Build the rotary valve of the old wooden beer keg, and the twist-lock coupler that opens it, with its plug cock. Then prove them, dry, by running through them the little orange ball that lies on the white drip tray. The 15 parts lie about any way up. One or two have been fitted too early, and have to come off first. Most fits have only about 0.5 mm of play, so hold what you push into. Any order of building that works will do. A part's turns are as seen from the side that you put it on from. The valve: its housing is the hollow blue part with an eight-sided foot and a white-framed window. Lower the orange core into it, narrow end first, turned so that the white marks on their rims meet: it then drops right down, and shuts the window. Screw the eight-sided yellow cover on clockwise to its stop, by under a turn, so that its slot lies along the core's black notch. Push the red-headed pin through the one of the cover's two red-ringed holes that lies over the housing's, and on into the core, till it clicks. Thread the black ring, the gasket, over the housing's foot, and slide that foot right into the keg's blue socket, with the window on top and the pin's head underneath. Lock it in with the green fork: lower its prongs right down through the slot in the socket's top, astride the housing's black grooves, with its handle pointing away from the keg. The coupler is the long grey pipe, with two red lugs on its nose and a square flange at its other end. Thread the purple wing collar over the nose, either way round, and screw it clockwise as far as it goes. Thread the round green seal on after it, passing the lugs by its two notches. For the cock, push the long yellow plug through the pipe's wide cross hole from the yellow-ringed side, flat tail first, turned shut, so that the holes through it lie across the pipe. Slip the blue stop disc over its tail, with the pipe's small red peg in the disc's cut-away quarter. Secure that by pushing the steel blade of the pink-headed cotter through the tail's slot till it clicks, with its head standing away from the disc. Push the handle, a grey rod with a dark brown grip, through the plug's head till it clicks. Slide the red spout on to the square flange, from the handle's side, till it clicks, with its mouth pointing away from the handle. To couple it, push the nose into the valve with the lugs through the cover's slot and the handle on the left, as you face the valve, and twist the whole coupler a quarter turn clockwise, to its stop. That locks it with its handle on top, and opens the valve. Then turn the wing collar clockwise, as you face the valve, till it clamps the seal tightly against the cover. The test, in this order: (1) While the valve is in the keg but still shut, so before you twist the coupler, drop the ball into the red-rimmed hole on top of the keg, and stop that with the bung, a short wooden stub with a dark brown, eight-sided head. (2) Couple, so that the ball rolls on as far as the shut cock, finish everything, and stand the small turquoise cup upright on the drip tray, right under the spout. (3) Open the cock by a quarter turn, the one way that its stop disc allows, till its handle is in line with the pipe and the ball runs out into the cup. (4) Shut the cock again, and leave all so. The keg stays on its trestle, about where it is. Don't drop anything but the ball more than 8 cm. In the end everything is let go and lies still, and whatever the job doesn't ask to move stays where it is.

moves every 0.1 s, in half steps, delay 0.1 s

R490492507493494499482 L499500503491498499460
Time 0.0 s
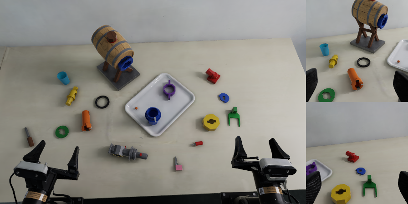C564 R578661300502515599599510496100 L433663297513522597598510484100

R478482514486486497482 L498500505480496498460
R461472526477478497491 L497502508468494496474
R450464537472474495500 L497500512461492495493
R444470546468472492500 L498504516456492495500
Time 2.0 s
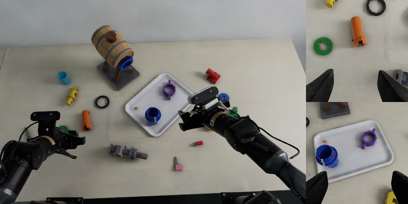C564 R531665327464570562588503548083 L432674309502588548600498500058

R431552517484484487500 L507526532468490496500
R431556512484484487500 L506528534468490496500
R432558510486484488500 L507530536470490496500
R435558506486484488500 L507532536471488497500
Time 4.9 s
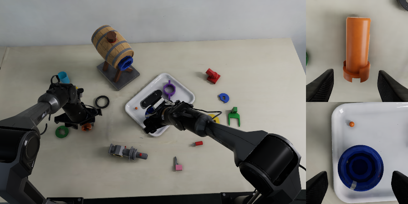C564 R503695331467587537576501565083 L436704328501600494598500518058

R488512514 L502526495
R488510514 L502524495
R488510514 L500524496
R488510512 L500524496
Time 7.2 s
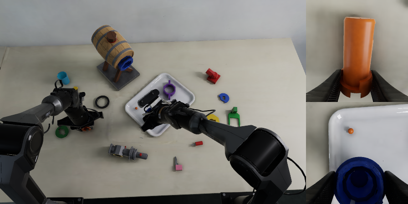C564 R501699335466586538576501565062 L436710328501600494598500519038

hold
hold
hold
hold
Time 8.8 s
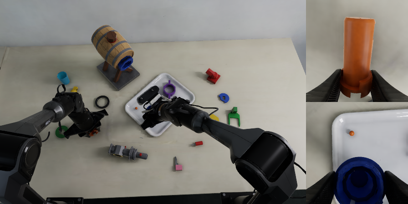C564 R501693334467586538576501566062 L444706321508600494583497555038

R500494504 L529492492504466494490
R499496503 L521500498505478496490
L514504503505486496490
L510504502503492497490
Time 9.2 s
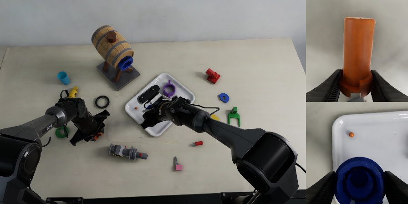C564 R501692335466586538576501565062 L448707319510599496572495569038

L507506501502494499490
L505506502
L504508505
L504508505
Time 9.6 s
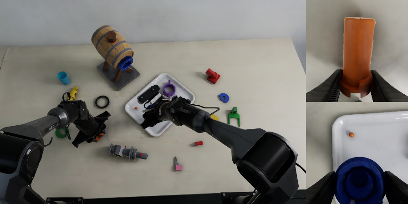C564 R501692335466586538576501565062 L449709318511599497570495572038

L503504503
hold
hold
hold
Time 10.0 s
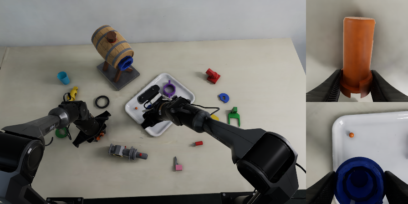C564 R501692335466586538576501565062 L449710319511599498569494572038

hold
L502500499499500498517
L502500499499500498517
L502500499500500500511
L501494502
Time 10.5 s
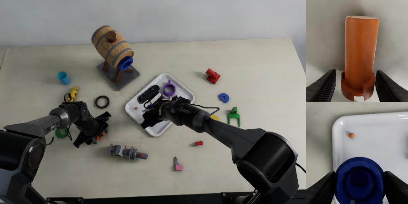C564 R501692335466586538576501565062 L449711318511599497569494572053

L502492504
L501492502
R502496504498510505490 L497478503
R501492506494518511490 L496462506
R500488511490526517490 L490436502503502503507
R501486513487530521490 L486418497507504506507
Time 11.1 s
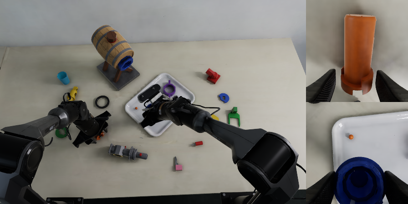C564 R501691335465585539579504561062 L449708319511599498569494572055

R500488511488526518490 L485430496507504506500
R500486511487528521490 L478438485514514512500
R501482513486532523490 L473440477521522517500
R503480516483536527490 L469446470526528519500
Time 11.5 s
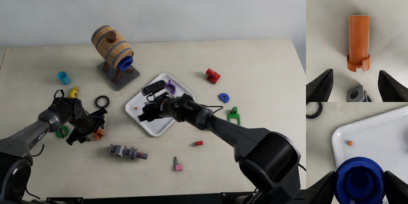C564 R500689337462584539585515550062 L447699318509600502572493569060

R502478519483538527490 L470454465528530519500
R502476519483538527490 L475468472529532516500
R503476516482540529490 L482474479530534513500
R503476516482538529490 L491482489531538511500
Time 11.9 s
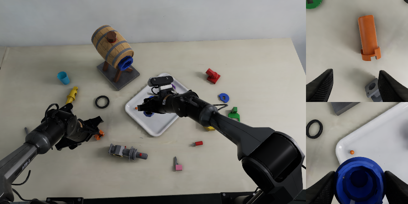C564 R500685340458581540590533527062 L442690312500598517584491553060

R503476518482538529490 L498486494530540509500
R502476521482538529490 L504490500530542509500
R504474520482538529490 L509492505531542506500
R504472520483536531490 L516494511531542506500
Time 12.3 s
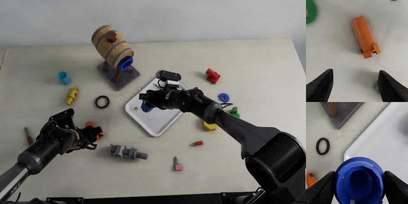C564 R500681343454578542587549504062 L442688310500595532594489532060

R505472522483536531490 L519494514528542505500
R505472522483536531490 L525492518528544505500
R505472522481536532490 L527492521528544505500
R505470522481534532490 L533488525529544507500
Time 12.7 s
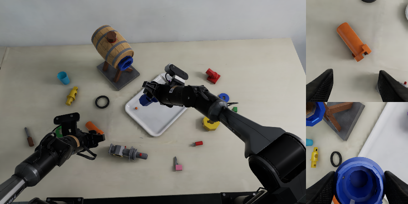C564 R501676347450574545576563482062 L445688311507589545599488508060

R506470524481534532490 L534486529529542507500
R508468523481534532490 L538482532531542506500
R508468523481534532490 L538482534531542506500
R506478515487522521490 L541482535530542509500
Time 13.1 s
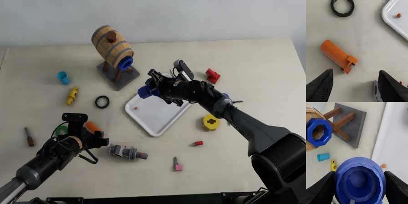C564 R502671351446569548558572462062 L451686315516582555598493483060

R503490507492512512490 L544482536528542510500
R501498502497504503490 L547480538527540508500
L549476542529540507500
L551470548529538507500
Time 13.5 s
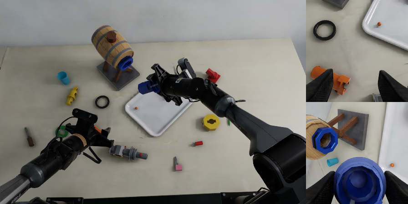C564 R502669353445567550550574455062 L457684320525574562592503460060

L554464551531540506500
L557460552531540506500
L561460550531540506500
L562460552531538506500
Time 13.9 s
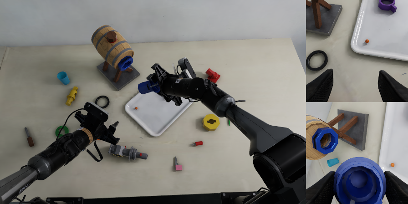C564 R502669353445567550549574454062 L466680326535565567580516442060

L560460553534536507500
L560460553534536507500
L560460553534536509500
L558462549531532506500
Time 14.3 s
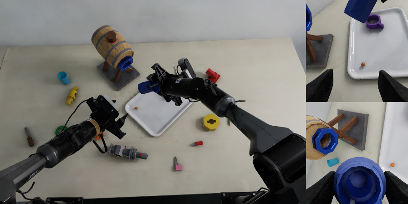C564 R502669353445567550549574454062 L476675334547556568566530431060

L554466544529532507500
L547470538527528506500
L541472535524524505500
L528478525517516504500
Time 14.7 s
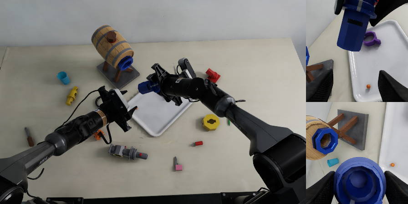C564 R502669353445567550549574454062 L484672340556549567551543426060

L526480524514514503500
L523482523514512503500
L523482523514512503500
L516484517512510502500
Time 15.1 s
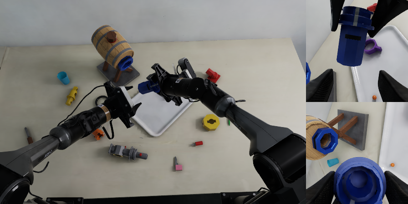C564 R502669353445567550549574454062 L488670342560546565545548425060

L515486515509508501500
L515486515509508501500
L516486517511508500500
L518484516511510500500
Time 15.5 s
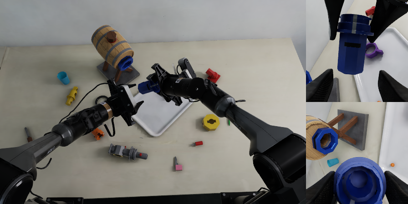C564 R502669353445567550549574454062 L491669344562545564539553425060

L518484516511510500500
L513486514508506499500
L507488512506502498500
L502490510
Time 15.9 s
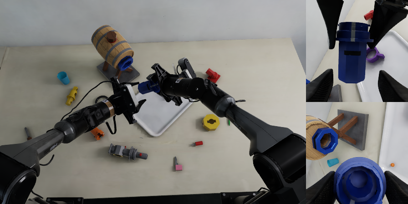C564 R502669353445567550549574454062 L493668345565543563535556425060

L502490510
L502490510
L502490510
L501490508
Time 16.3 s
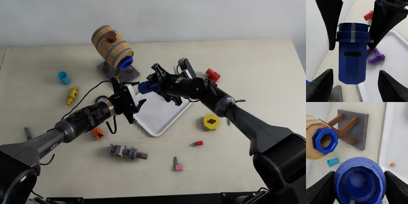C564 R502669353445567550549574454062 L493668345565542563535557426060

L500494504
hold
hold
hold
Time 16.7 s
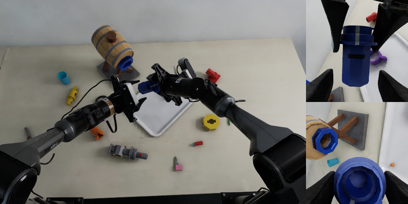C564 R502669353445567550549574454062 L493667346565541564536557426060

hold
L511508510
L519512520500502500500
L525514522
L522510516
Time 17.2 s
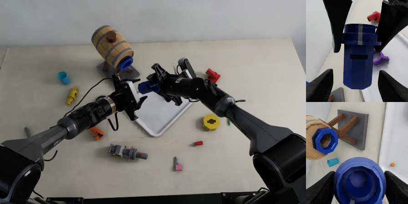C564 R502669353445567550549574454062 L494669349565541564536557426060

L520510511
L519508509
L518508507
L518506507
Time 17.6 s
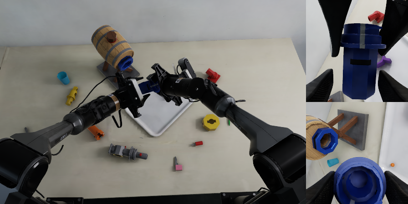C564 R502669353445567550549574454062 L496671351565541564536557426060

L518506507
L518506507500504500500
L512504503
L508502499
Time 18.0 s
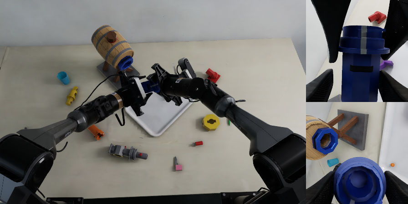C564 R502669353445567550549574454062 L498672353565541564536557426060

L507500495
L507500495500502500468
L505500496500502500468
L506500498500502500482
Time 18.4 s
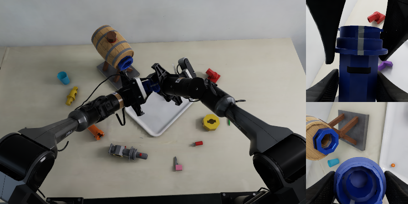C564 R502668353445567550549574454062 L499672353566541563535557426043

R500504496 L503498497500500500488
R500504496 L504498498500500500488
R500504496 L502498499500500500488
R500502496
R500504496
R498504496
R498502496
R499502498
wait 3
R499502498500500500515
R499502498500500500515
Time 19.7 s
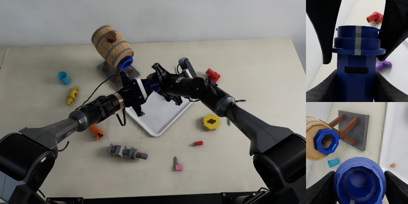C564 R503668353445567550549574454062 L499672353566541563535557426041

R500500500500500500510
hold
hold
R501496502
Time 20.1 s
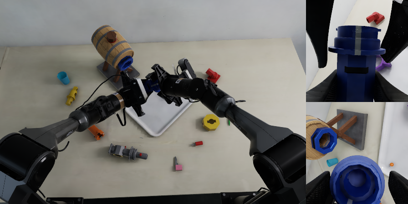C564 R502669352445568549549574454075 L500672353566541563535557426041

R507488497
R515480489
R533462475
R548452464
R539466474
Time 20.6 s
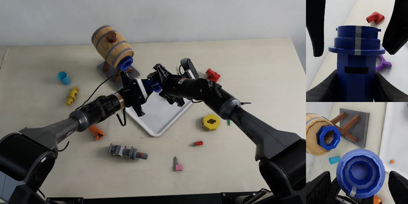C564 R505664349444567550549575455075 L500672353566541563535557426041

R523484488
R510502498
R507508501
R507506501
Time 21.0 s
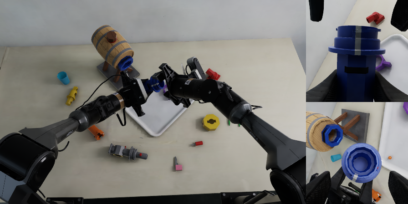C564 R508660347444566550549575456075 L500672353566541563535557426041

R507506501
R505504502
R503502503
hold
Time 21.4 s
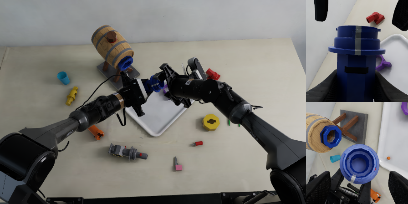C564 R508661347445567550549574455075 L500672353566541563535557426041

hold
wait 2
L472504501498494494490
L444508502495490489490
L421510499493484483490
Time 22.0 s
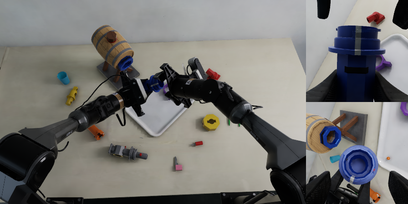C564 R509661347445567550549574454075 L498672353566541563537556426041

L411508497491480480490
L418504496493480479490
R489502496503494497483 L419496494495480478490
R478504490503488492483 L418490492499478477490
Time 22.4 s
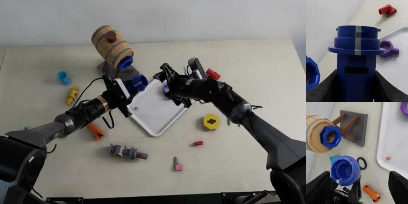C564 R509661347445567550549574454071 L484674353562538569549549428041

R473506488504484489491 L422488490499478478490
R462510482507478486500 L422478490501478478490
R455514476508474483500 L420470491506478478490
R455514476508472483500 L429468492507478480490
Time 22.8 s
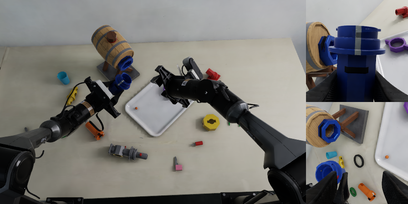C564 R505662346445569547557572460058 L470671353556532577563543436041

R453516477509470481500 L431460493508478479490
R452516475509470481500 L432452494508478479490
R456516478509472481500 L435450495509480481490
R457518475510472483500 L439446496511480480490
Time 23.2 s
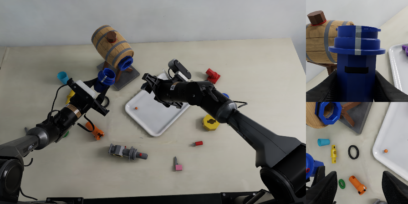C564 R498664341445572542568568473058 L458664352548522585575539447041

R454518474510470483500 L439442496513480479490
R457518475510472483500 L443442494514482481490
R455520476509472481500 L442440492514482481490
R454520474511470480500 L441438490515482478490
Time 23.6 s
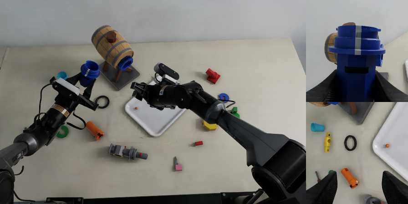C564 R491667338446576537578562487058 L448654353540511591584536459041

R457522475512472482500 L444440491513482479490
R456522473512472482500 L444440487515482478490
R456522473512472482500 L443440483515482478490
R458522474510472483500 L442444482515484478490
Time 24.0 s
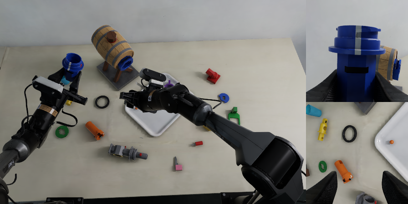C564 R484670334449579533584554502058 L439643352531500595591530471041

R452526470513468479500 L461466486509490485490
R446532465516464476500 L483486492505496491490
R439538461518460475500 L496500495
R438542457517460473500 L498504496
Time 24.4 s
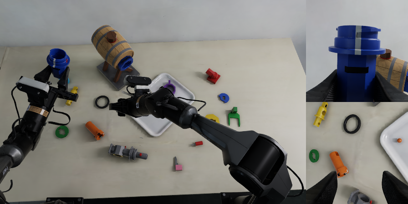C564 R478674330452582531588545516058 L433637350525493597594526478041

R439544459517460473500 L500504496
R441544458519460474500 L500504496
R444546461519462474500 L498504496
R446546460518464477500
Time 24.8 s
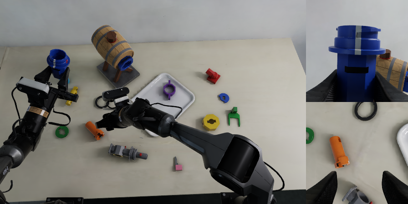C564 R468681323458586528587530539058 L433637350525493597594525477041

R452546464516466478500
R458542468515470480500
R467532475513478486500
R473528479510482489500
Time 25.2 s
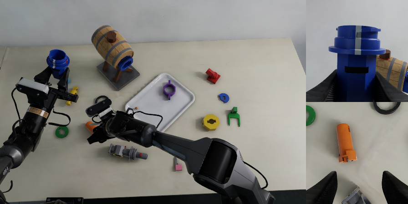C564 R460690317464589529580513558058 L433637350525492596594524477041

R477524482509484490500
R480522485507486491500
R483520486506488493500
R486516487506490493500
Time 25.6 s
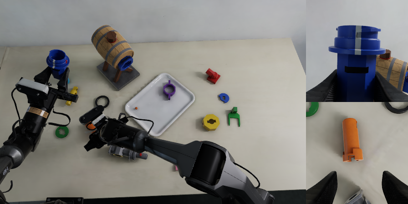C564 R457694314467589530576507564058 L433637350525492597594524478041

R486514488506490493500
R486512487504490494500
R486514487505490496500
R488512488505492496500
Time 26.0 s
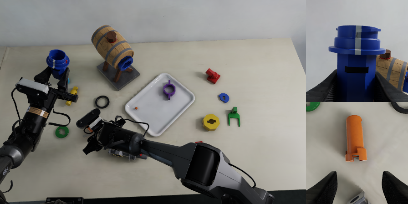C564 R455697313468590531574503567058 L433637350525492597594524478041

R490508491503494497500
R491502493
R493500494
R496500495
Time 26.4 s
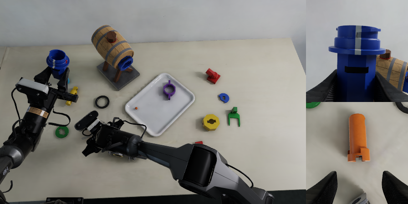C564 R454698313469590532573501569058 L433637350525492597594524478041

R498500494
R497502493
R498502494
R498500494
hold
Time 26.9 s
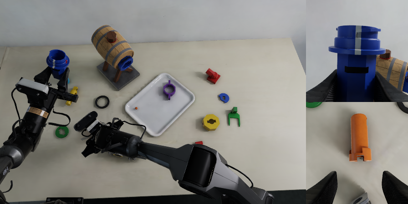C564 R454698312469590531572501569058 L433637350525492597594524478041

hold
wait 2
R497518508502498499500
R491534515
R488544518
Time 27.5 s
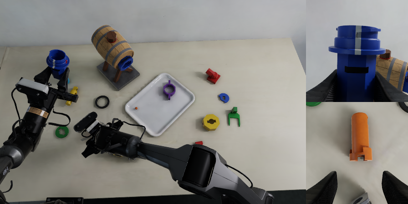C564 R454698312469590531572500570058 L433637350525492597594524478041

R487538521503498501500
R488528523
R488518523504498505500
R489514520504498505500
